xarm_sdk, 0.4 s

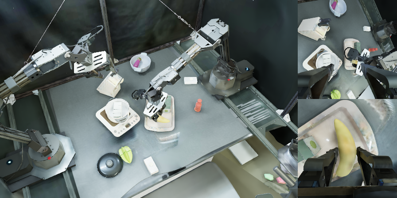R -53 -42 42, -5 -3 -100, -49 87 0, 32. L 67 130 318, 12 -60 -79, -48 -73 49, 54. Camera -617 302 1005, 55 -29 -78, -46 -89 0
right.set_servo_cartesian([-53.0, -42.2, 41.5, -179.9, -3.1, -150.8])
right.set_gripper_position(441)
left.set_servo_cartesian([66.9, 130.2, 317.7, 148.4, -21.9, -20.4])
left.set_gripper_position(734)

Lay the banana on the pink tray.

right.set_servo_cartesian([-53.0, -42.0, 34.2, -180.0, -3.2, -150.7])
right.set_gripper_position(0)
left.set_servo_cartesian([66.8, 130.2, 317.7, 148.4, -21.9, -20.3])
left.set_gripper_position(737)
